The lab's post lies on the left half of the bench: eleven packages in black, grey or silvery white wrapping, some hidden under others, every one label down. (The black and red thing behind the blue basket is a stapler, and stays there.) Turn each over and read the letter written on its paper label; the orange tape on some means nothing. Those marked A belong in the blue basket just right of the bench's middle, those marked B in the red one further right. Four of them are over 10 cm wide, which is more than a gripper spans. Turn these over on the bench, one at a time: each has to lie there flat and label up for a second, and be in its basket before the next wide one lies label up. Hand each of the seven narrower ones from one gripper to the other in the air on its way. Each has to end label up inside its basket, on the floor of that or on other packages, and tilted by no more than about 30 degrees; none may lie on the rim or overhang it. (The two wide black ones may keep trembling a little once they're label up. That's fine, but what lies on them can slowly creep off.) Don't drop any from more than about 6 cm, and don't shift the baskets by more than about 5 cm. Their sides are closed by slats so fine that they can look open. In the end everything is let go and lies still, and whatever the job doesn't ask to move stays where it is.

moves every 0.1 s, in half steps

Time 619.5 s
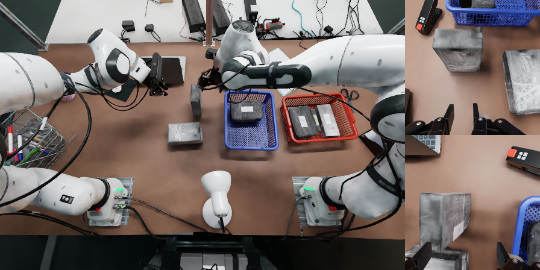C572 R501683364476597500597524505089e606581292 L448681364544590500501500400030e381564266

R516492506498508484500 L504506504
R516496506498508484500 L504506504
R520500508498506486500 L504506504
R524502508498504490500 L504506504
R528502508498504492500 L504506504
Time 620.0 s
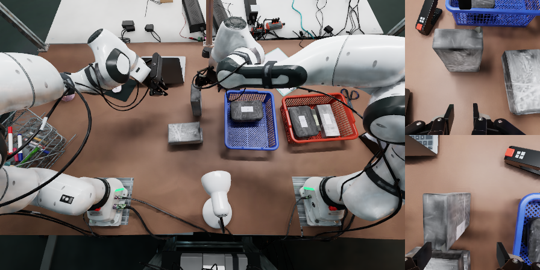C572 R499681364480598499598520502089e603583293 L448681364544590500501500400030e381564266

R530502508500504492500 L504504506
R530502506500504492500 L504504506
R530502504500502494500 L504500506
R526500502 L506498506
R520498500 L506496508
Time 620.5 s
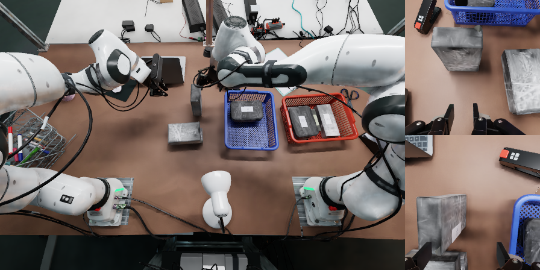C572 R502682365482598499598518501089e603583293 L448682364543590500501499400030e381564267

R514496498 L504496508
R510496496 L504498506
R508494496
R508494496
R508496496
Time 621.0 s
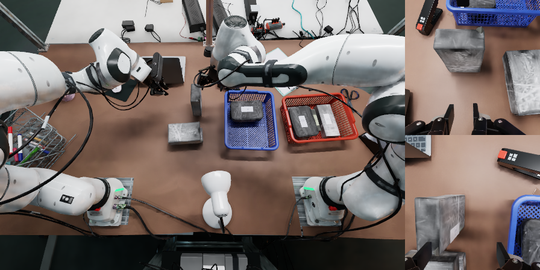C572 R502682366483598500598517501089e603583293 L448682365544590500501500400030e382564268

R508498496
R508500496
R504502496
hold
hold
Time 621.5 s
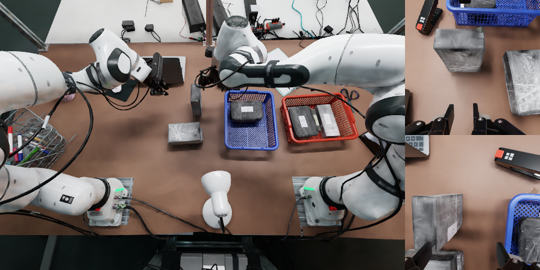C572 R504682365483599500599517501089e604582292 L448682365544590500501500400030e382564268

R496500500
R496500502
R496500502
R494500502
R494500500
R496500500
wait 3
R474502504500502500500
R448502507500504502500
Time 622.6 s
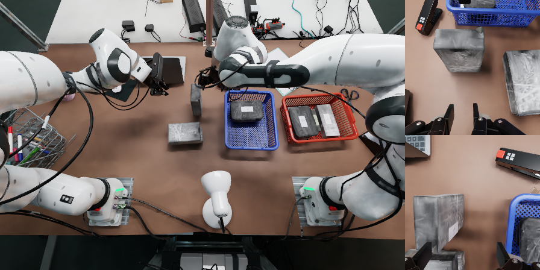C572 R503681365483598500598517501089e604582292 L448682365544590500500500400030e382564268

R424502511500508502500
R406506516500510502500
R396512520498510500500
R396516524498510500500
R422522525498508498500
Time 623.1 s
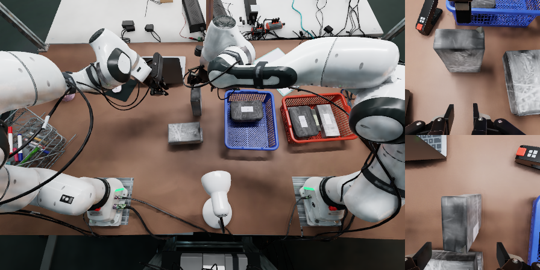C572 R489680365479598500598521498089e598588295 L448682365544590500501500400030e382564268

R450526525498506496500
R472536522500506494500
R482544518500504494500
R480560514502504494500
R476574512502504494500
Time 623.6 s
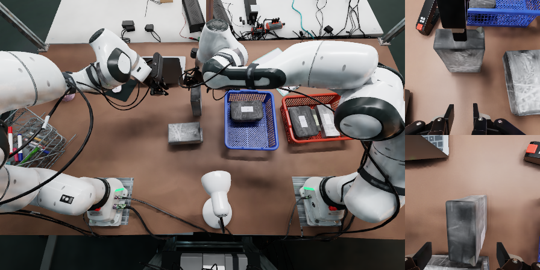C572 R486686366479598499598521497089e594593298 L448682365544590500501500400030e382564268

R470578514502504496500
R470580514
R472566516504504496500
R474552516504504496500
R478532516504504496500
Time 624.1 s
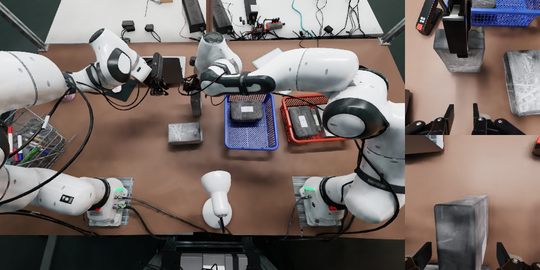C572 R483697366480598498598520497089e592598300 L448682365544590500501500400030e382564268

R480520514504504498500
R484512514504504498460
R486512514504504496460
R488512512504504496460
R488512512504504496460
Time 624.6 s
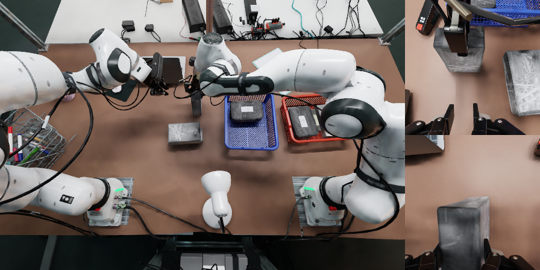C572 R483697367480598499598520496055e591599300 L448682365544590500501500400030e382564268

R488512510504502496460
R488512508502502498460
R490512506500500500460
R494512506500500500460
R496512504
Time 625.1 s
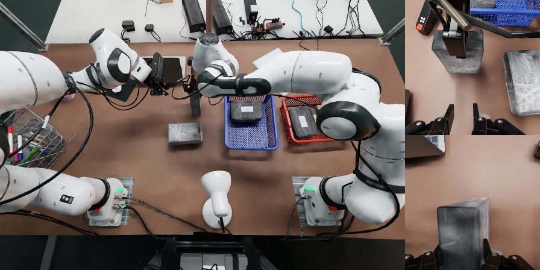C572 R481697367481598501598519495054e589600300 L448682365544590500501500400030e382564268

R498512504
R498512504
R498512504
R498492504
R498472504
R500432504
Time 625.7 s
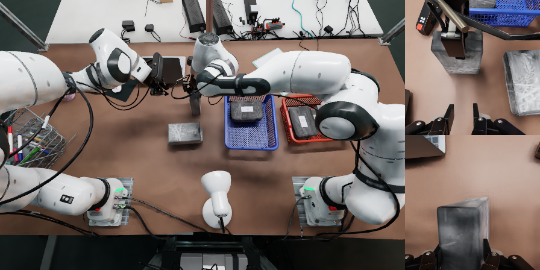C572 R481697368481598501598519495054e589601300 L448682365544590500501500400030e382564268

R502394500
R514354496
R528328490
R530360482
R548366477
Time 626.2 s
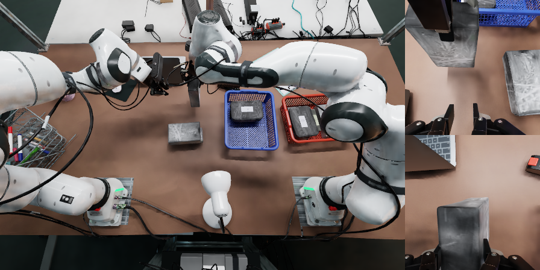C572 R481677371481598503598519495054e590597298 L448682365544590500501500400030e382564268

R562376473
R556406475494498502490
R546432471492498502490
R535458465492496502490
R525474460490496502490
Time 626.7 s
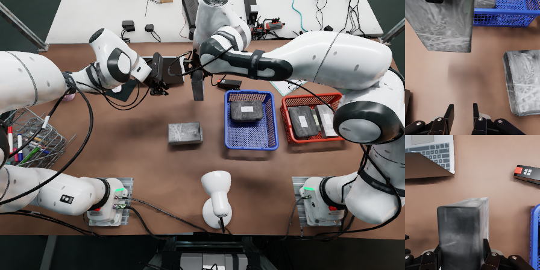C572 R486666372482598505598518494054e594592296 L448682365544590500501500400030e382564268

R521478460490496502490
R521474462490496504490
R521474468494494502490
R520478476496496500490
R516488482
